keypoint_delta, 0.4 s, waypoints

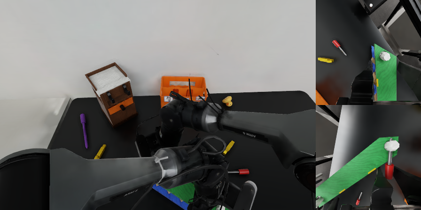R -3 516 219, -14 99 -8, -35 3 94, 29. L 116 509 92, 19 97 -13, -62 1 -78, 67. Camera 628, -3 76 65, 100 4 0

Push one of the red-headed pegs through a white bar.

R503489505494502503493497513 L499501501499499493499501504
